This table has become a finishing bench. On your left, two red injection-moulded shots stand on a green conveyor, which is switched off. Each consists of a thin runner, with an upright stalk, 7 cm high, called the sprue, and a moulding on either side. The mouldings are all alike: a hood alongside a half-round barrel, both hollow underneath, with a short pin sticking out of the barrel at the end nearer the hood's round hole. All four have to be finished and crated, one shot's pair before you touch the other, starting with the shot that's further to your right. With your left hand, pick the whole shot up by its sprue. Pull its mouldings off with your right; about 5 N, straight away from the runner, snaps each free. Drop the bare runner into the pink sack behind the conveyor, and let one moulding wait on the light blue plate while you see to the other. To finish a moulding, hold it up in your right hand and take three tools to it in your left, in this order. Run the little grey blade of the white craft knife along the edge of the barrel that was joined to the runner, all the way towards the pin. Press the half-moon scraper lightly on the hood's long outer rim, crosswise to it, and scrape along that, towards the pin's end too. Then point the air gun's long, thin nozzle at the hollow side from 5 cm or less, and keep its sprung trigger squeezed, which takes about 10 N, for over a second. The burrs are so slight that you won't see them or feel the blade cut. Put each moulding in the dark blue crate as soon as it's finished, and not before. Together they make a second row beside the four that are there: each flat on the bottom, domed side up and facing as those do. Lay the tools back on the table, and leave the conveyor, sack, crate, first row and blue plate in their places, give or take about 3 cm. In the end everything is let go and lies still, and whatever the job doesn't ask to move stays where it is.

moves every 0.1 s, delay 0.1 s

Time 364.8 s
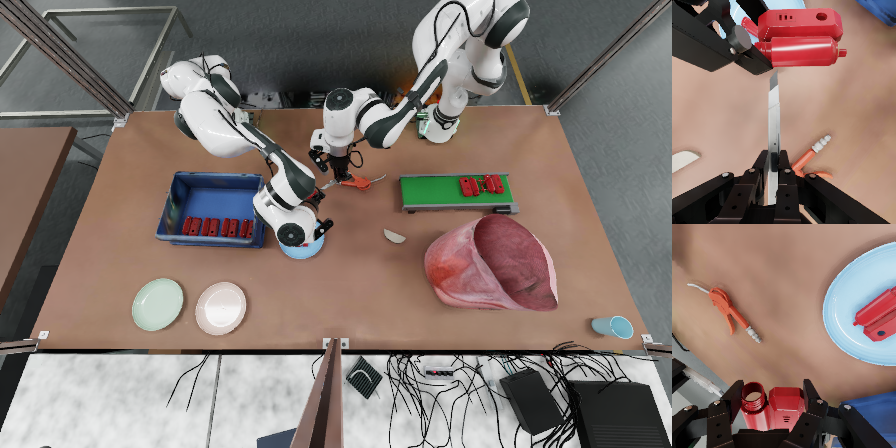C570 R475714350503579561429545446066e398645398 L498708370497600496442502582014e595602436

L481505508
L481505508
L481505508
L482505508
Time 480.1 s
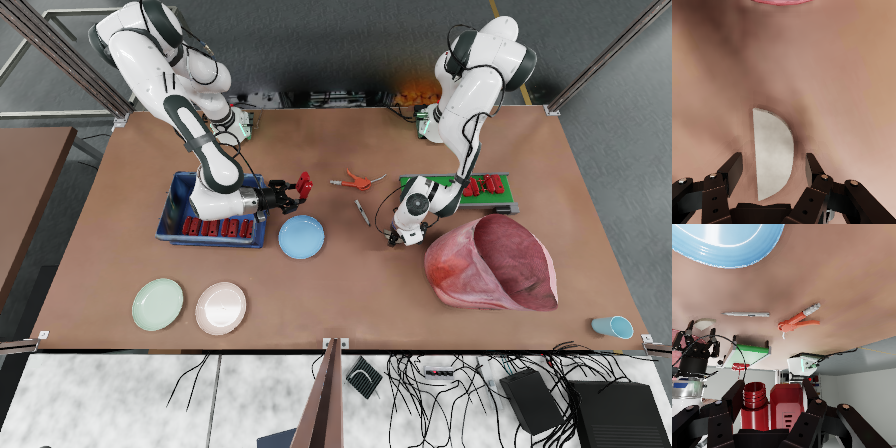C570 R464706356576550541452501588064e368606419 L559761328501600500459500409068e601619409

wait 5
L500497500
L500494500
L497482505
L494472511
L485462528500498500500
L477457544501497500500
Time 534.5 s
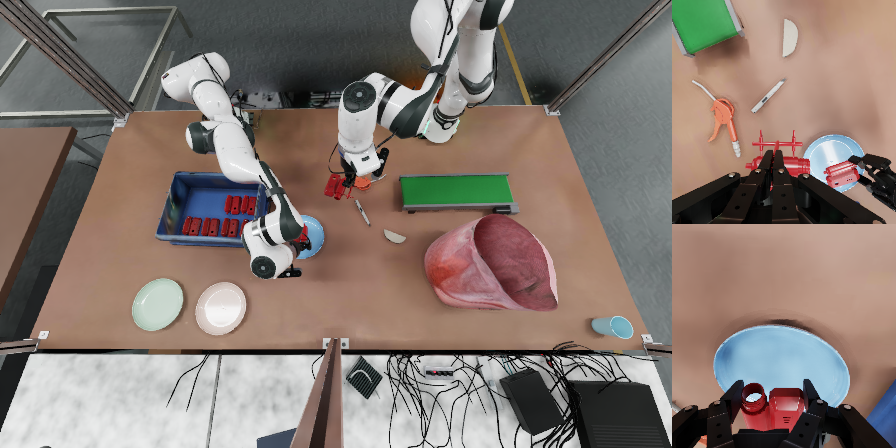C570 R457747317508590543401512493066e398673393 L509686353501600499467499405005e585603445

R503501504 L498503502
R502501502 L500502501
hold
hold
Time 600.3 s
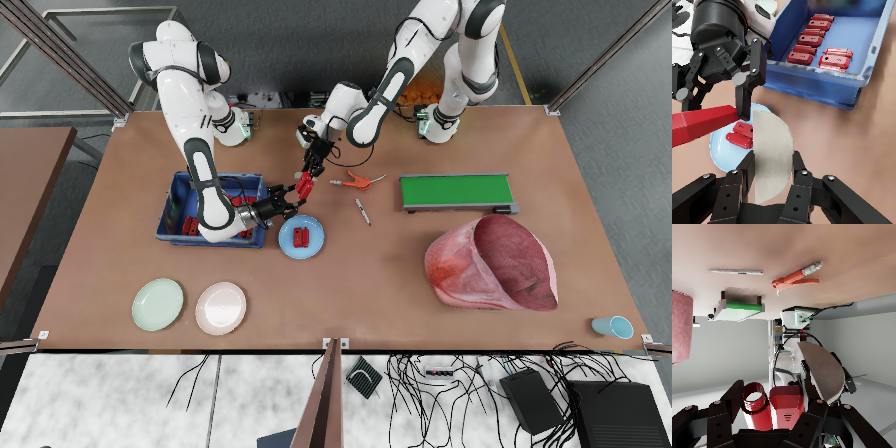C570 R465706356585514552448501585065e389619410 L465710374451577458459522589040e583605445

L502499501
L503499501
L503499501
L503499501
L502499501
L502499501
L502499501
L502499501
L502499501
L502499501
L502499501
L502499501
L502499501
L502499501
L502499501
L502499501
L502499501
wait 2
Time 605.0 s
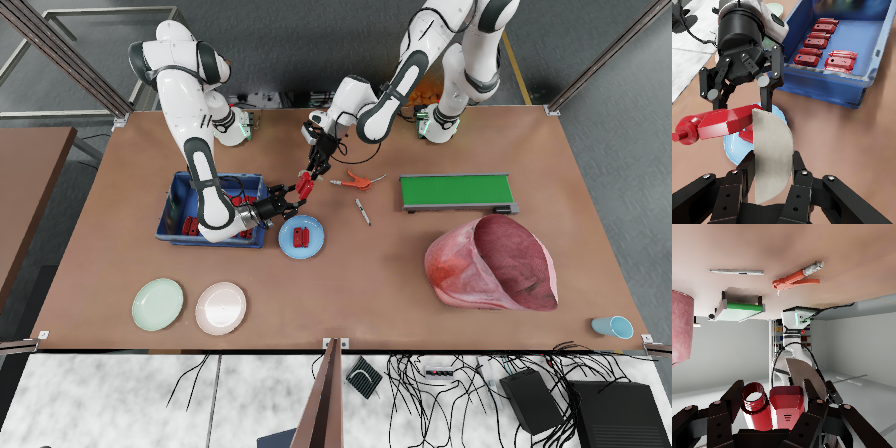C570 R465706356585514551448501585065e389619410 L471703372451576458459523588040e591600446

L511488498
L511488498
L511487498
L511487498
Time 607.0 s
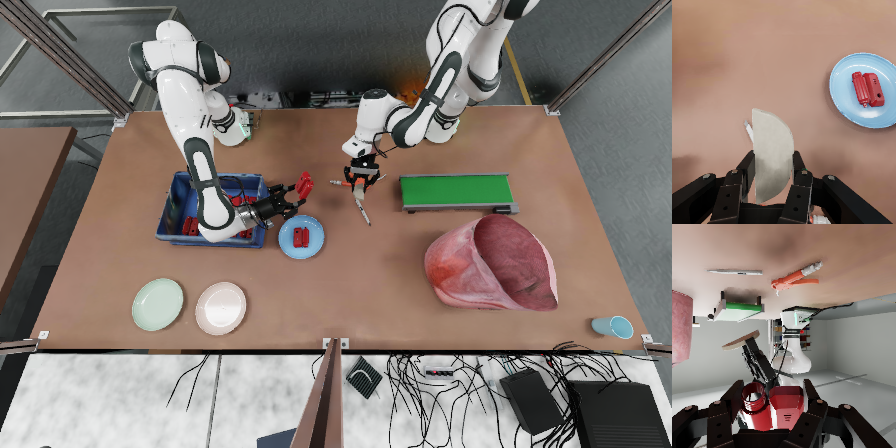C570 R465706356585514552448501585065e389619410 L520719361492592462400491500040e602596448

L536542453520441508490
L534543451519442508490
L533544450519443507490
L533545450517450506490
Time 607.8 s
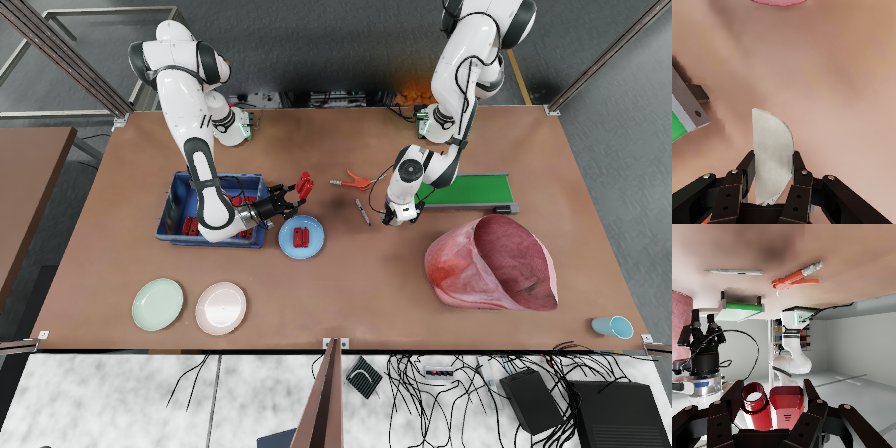C570 R465706356585514552448501585065e389619410 L553740339502600497451499413040e595606428

L513554465502492502490
L502549473501497503490
L494544477499499503490
L490535481499500503490
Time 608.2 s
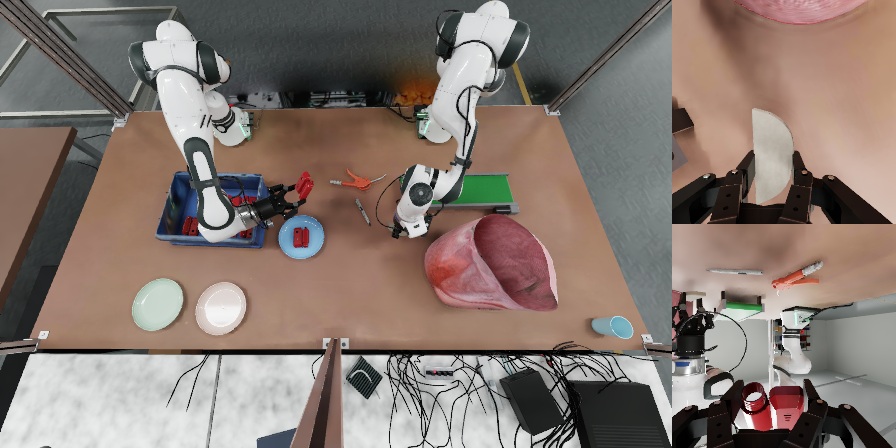C570 R465706356585514552448501585065e389619410 L561754332503600501460502409040e593614419

L489528484499500503490
L489521485498500503490
L490516485498500504490
L491514485498500504490
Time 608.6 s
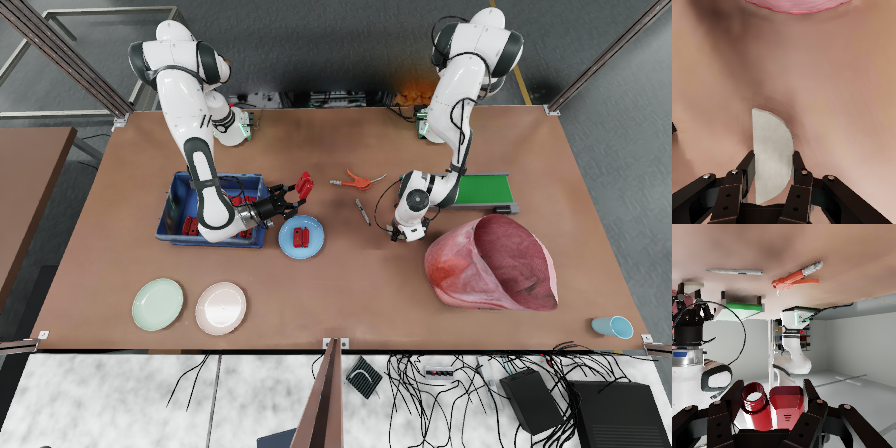C570 R465706356585514552448501585065e389619410 L561758332503600501460503409040e591617416

L491512486498500504490
L492512486498500503490
L491512487499500503490
L491512487499500503490
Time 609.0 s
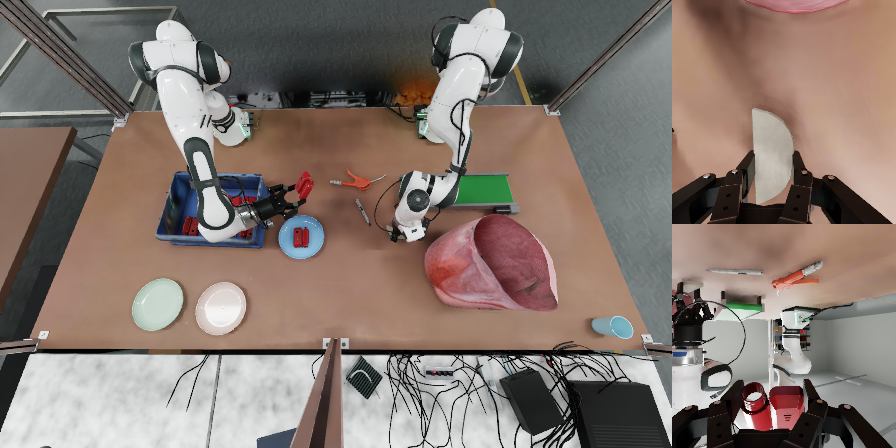C570 R465706356585514552448501585065e389619410 L560759331502600501460502409040e591618415

L493512488
L496510491
L498506495
L499501498
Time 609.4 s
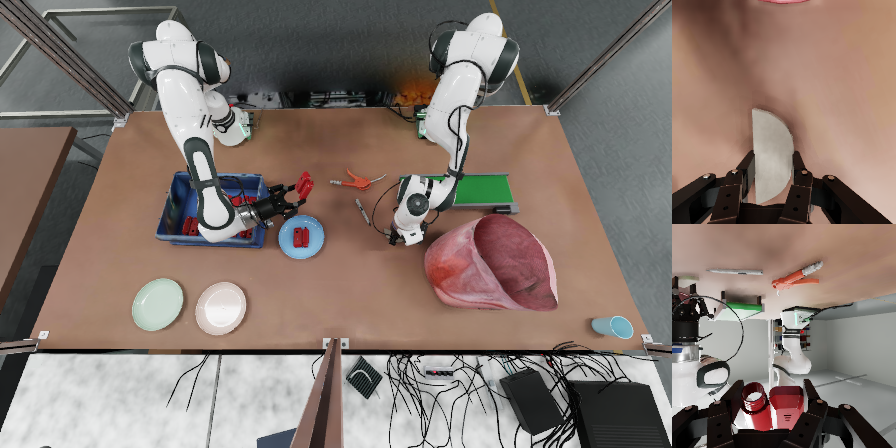C570 R465706356585514552448501585065e389619410 L559762328500600500460500409040e590620414

L499497500
L500497502
L501497503
L501498503
L501498503
L501498503
L501498503
L501498503
L501498503
L501498503
L501498503
L501498503
L501498503
L501498503
L501497503
L500497502
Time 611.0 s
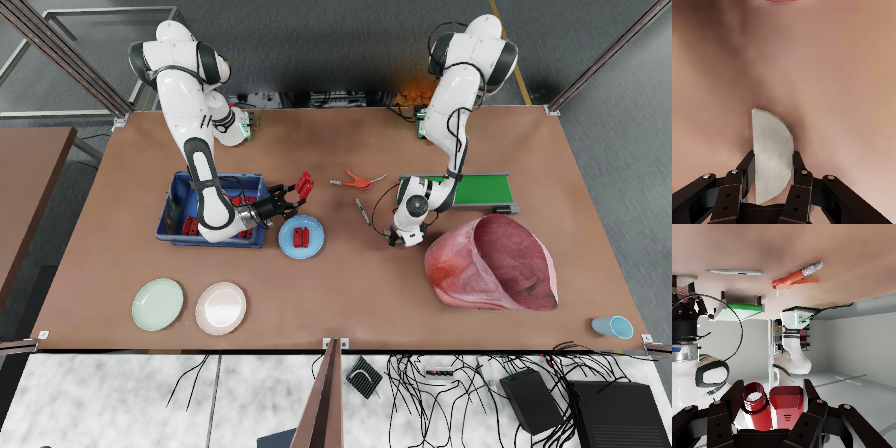C570 R465706356585514552448501585065e389619410 L558762328500600500460500409040e590621413

L500498502
hold
hold
hold
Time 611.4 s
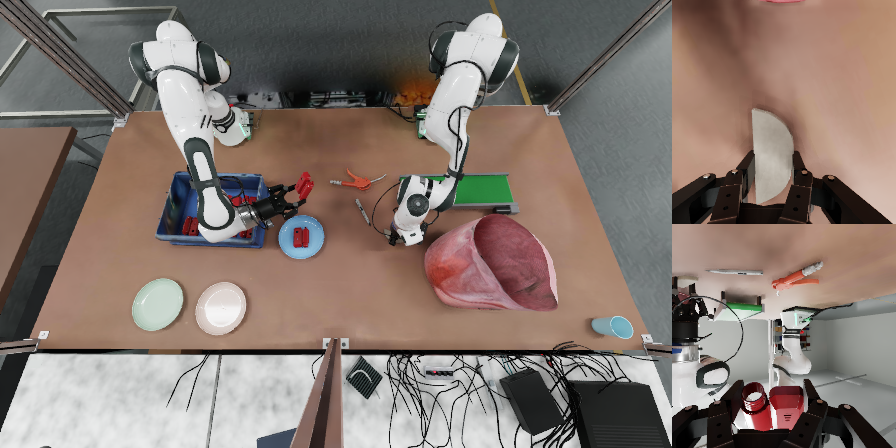C570 R465706356585514552448501585065e389619410 L559762328500600500460500409040e590620414

hold
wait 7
L500500499500500500528
L500500499500500500528
L500500499500500500528
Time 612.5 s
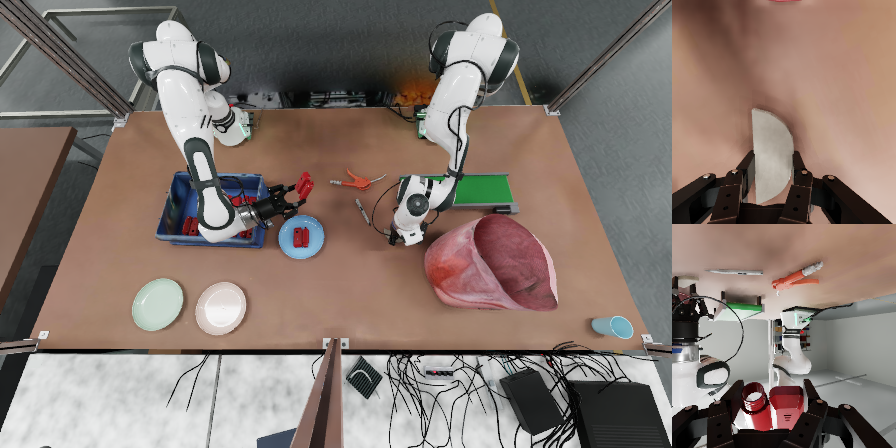C570 R465706356585514552448501585065e389619410 L558762328500600500460500409046e590620414

L500500499500500500522
L500500499500500500510
hold
hold
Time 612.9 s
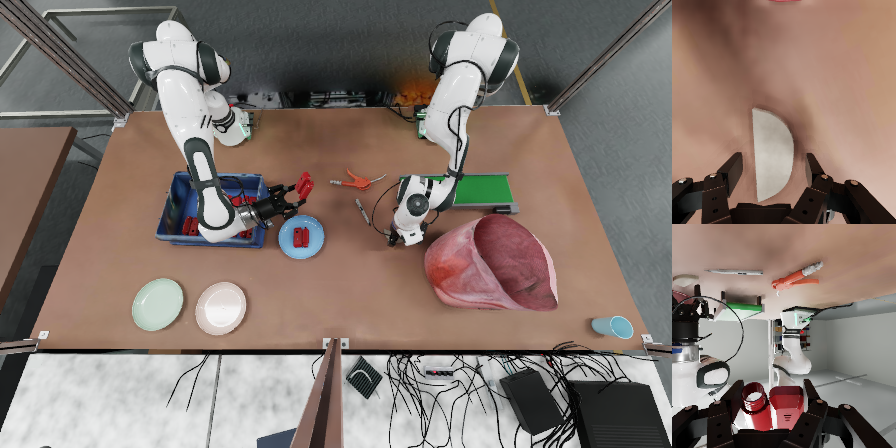C570 R465706356585514552448501585065e389619410 L558761328500600500459500409068e590619414

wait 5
L500497499
L500494499
L497482504
L495471509
L486460525499499500500
L479455541499497499500
L472460562499494499500
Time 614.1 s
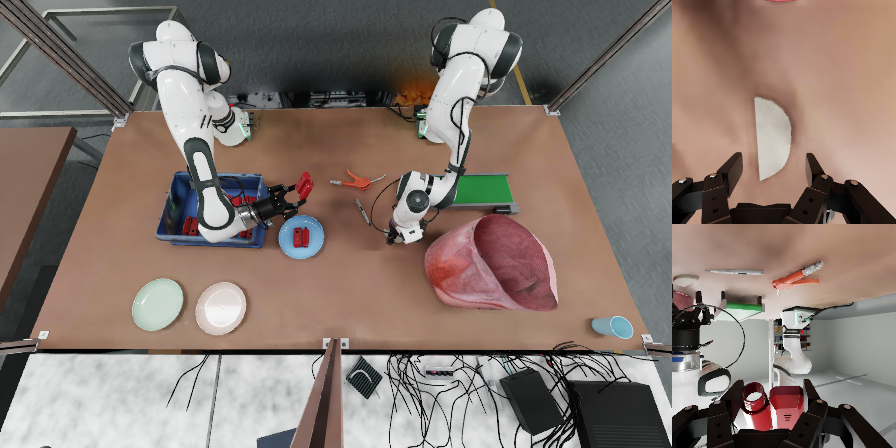C570 R465706356585514552448501585065e389619410 L553753331498600501459500409068e591615419

L468468576499492498500
L467478583499490497522
L467485584499489497522
L467491581498489498521
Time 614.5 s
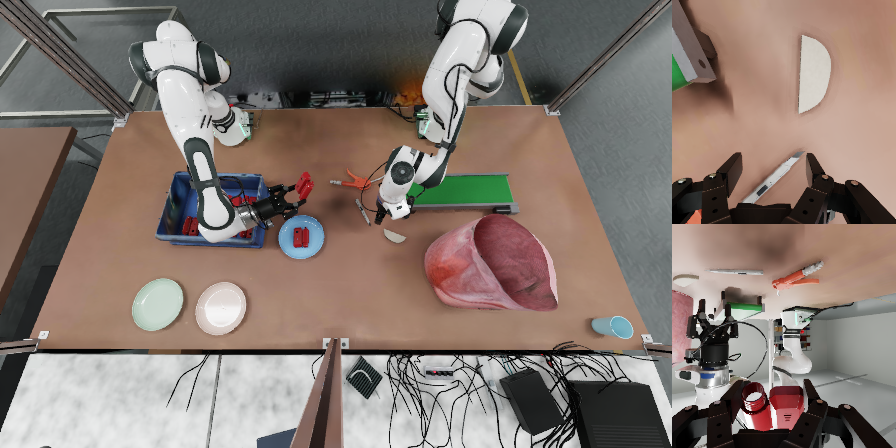C570 R465706356585514552448501585065e389619410 L541745351499600503465502406075e592607430

L466495578496489498509
L465499576496489499500
L463501576496489500500
L465505571496490500500
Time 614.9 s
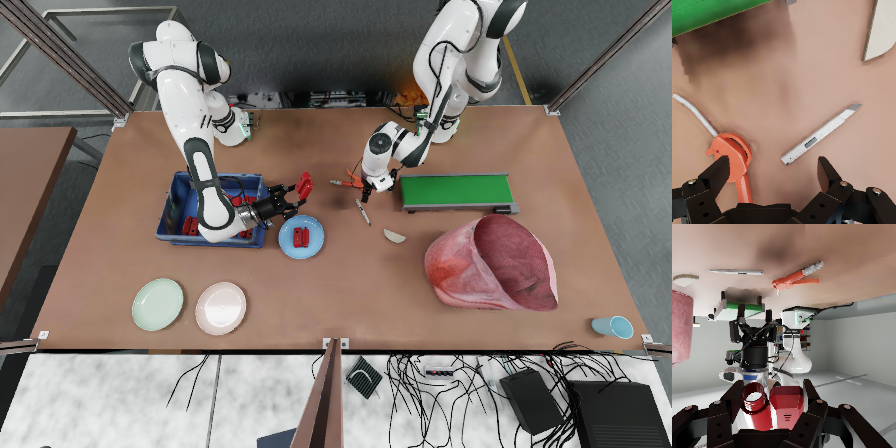C570 R465706356585514552448501585065e389619410 L526744380501600504476504403090e591602441

L467508566496491500500
L475509550496493500500
L481510536496495500500
L491507517496497501500
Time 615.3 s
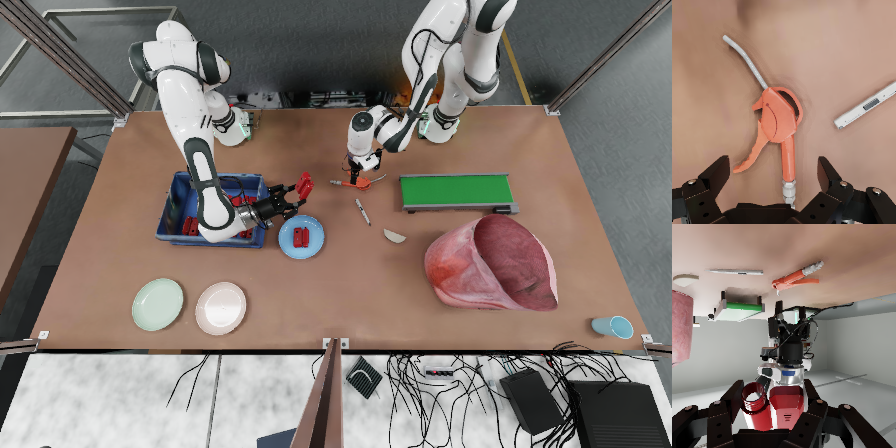C570 R465706356585514552448501585065e389619410 L516746400501600503483504402090e589601446

L497505504496497501500
L500504497496498501500
L501504496496498500500
L501503496496498500500
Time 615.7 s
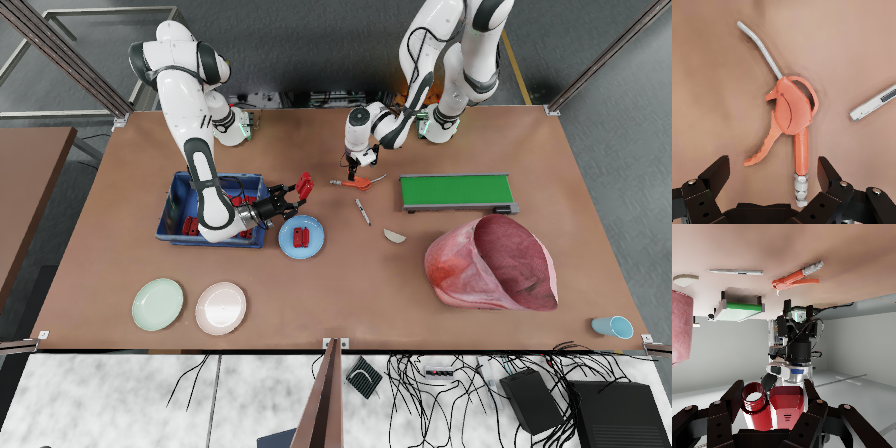C570 R465706356585514552448501585065e389619410 L515747402501600503483503401090e588601448

L501503496496498500500
L500503497497498501500
L500502499
hold
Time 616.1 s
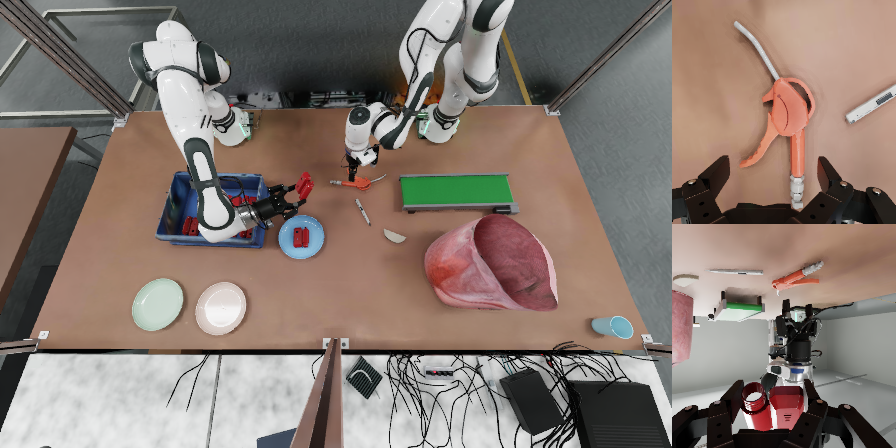C570 R465706356585514552448501585065e389619410 L516748401500600500485500401090e588601448

hold
hold
hold
hold
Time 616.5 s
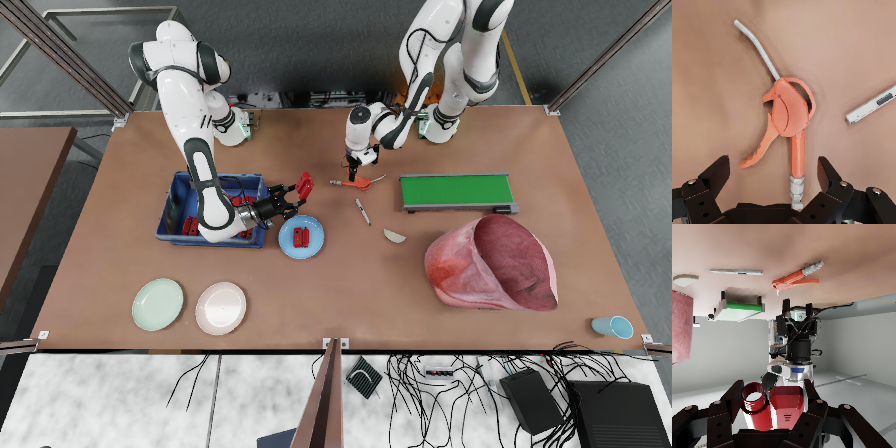C570 R465706356585514552448501585065e389619410 L516748401500600499485499401090e588601447

hold
L500503499
L500506499
L500516499
L500526499
L500535499501499499500
L499540498
L497537498
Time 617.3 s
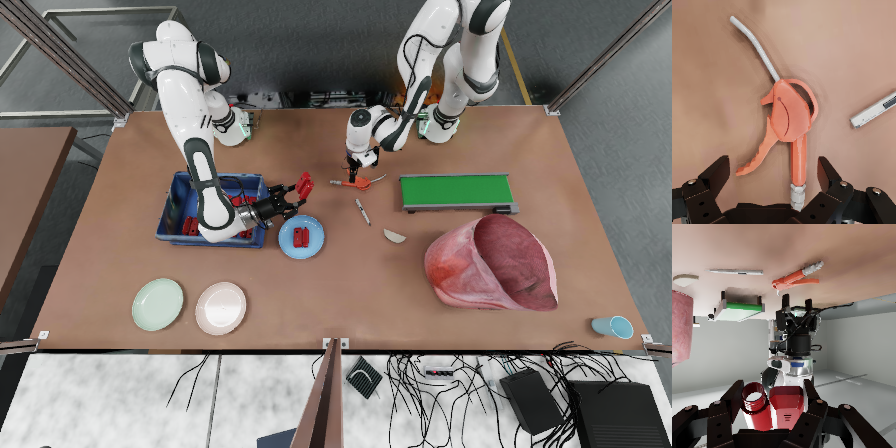C570 R465706356585514552448501585065e389619410 L517754401501600499485499401090e585603446

L495531498
L493522498
L492515497
L492510497
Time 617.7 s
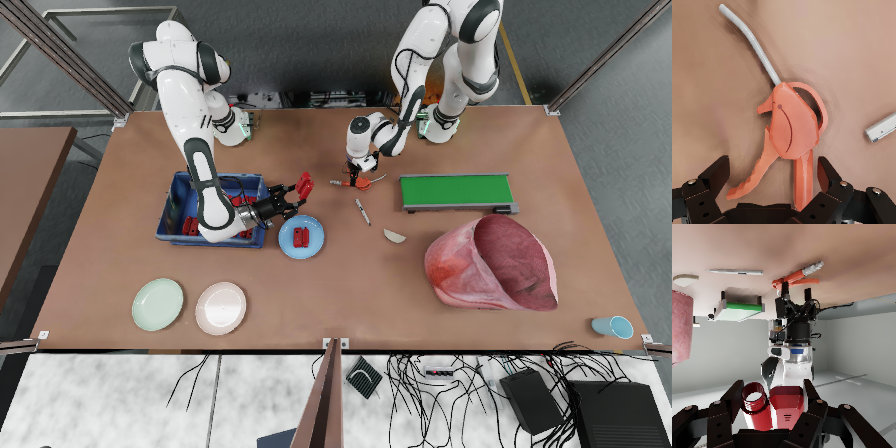C570 R465706356585514552448501585065e389619410 L517761401501600499486499401090e581606444

L493508497
L493507498
L493506498
L493506498
L494506498
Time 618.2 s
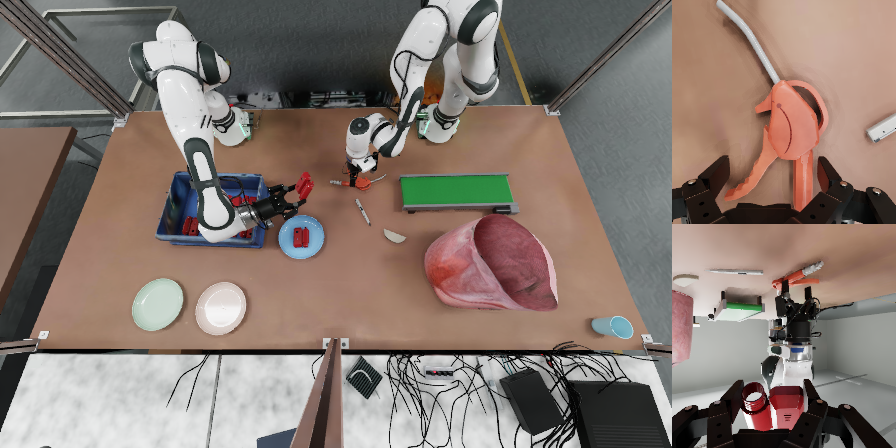C570 R465706356585514552448501585065e389619410 L517761401501600499486499401090e580607444

L495506498
L497505498
L498503499
hold
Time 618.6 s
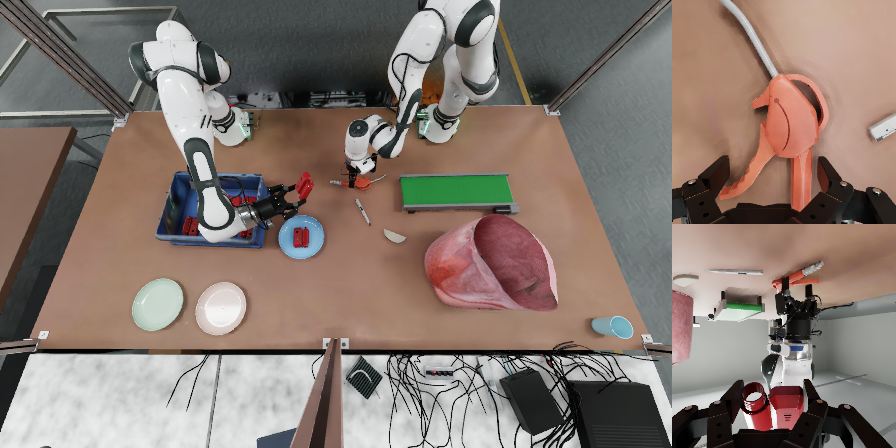C570 R465706356585514552448501585065e389619410 L516763401501600500487500401090e579608443

hold
L501498500
L501498501
L501498501
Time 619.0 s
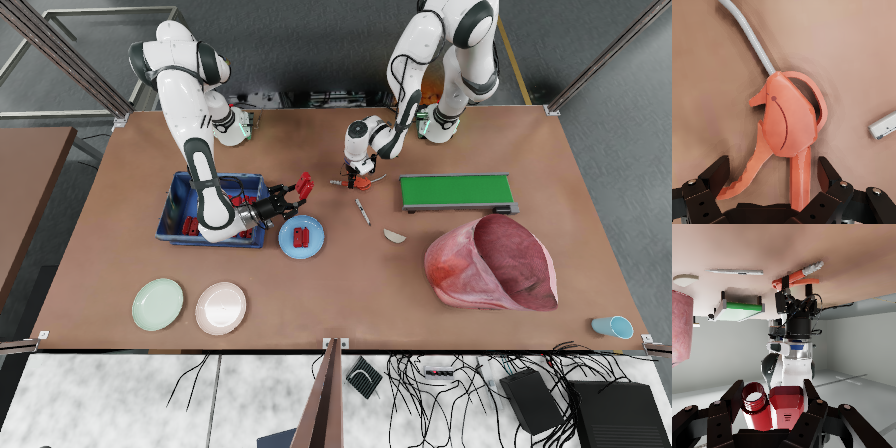C570 R465706356585514552448501585065e389619410 L515763400501600500486500401090e578609443

L501498501
L501498501
L501498501
L501498501
L501498501
L501498501
L501498501
L501498501
L501498501
L501498501
L501498501
L501498501
L501498501
L502498501
L502499501
L502499501
L503500501
L502500501
L502500501
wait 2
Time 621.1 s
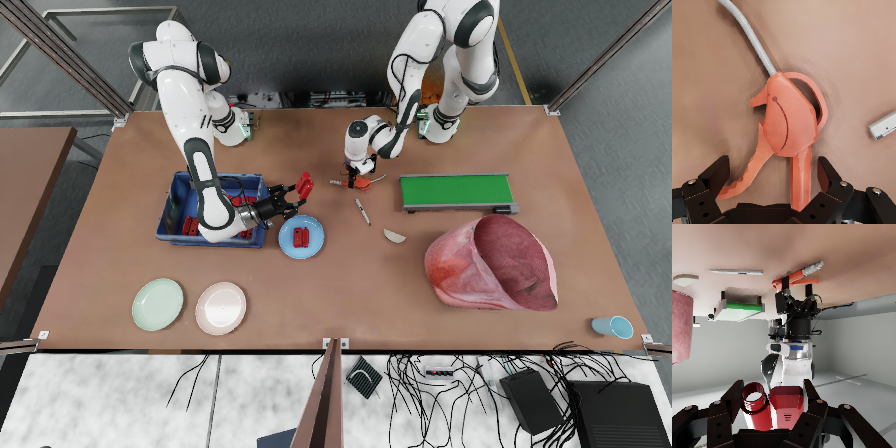C570 R465706356585514552448501585065e389619410 L516763401501600500486500401090e579608443

hold
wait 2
L500500499500500500460
L500500499500500500460
L500500499500500500460
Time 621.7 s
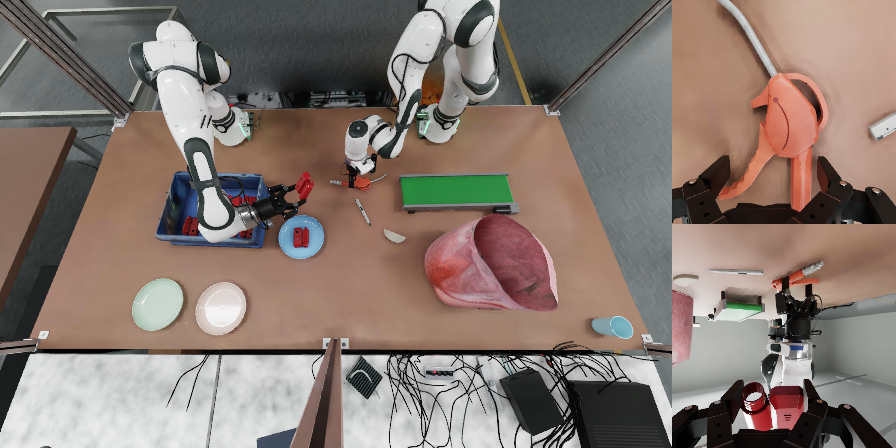C570 R465706356585514552448501585065e389619410 L516763401501600500486500401082e579608443

L500501500500500500460
L501504502500500500460
L502505502500500499460
L502506503500500499460
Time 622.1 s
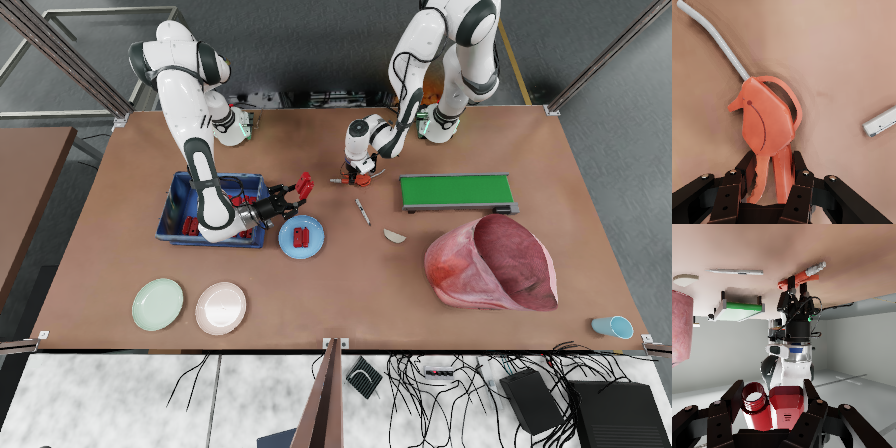C570 R465706356585514552448501585065e389619410 L515761400500600500487500401042e580608443

L502506502500500499460
L502506502500500499460
L502506502
L502506502
L502506502
L502506502
L502503502
L502501502
L502494502
L502487502
L502479501500504499490
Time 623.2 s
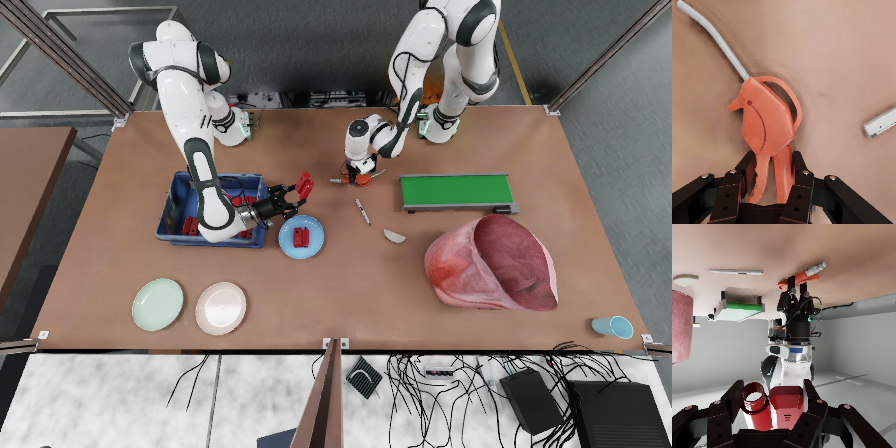C570 R465706356585514552448501585065e389619410 L516761400500600500487500401042e580607443

L500471498500507499490
L499466494500518498490
L500464490500528497490
L500464484500539495490
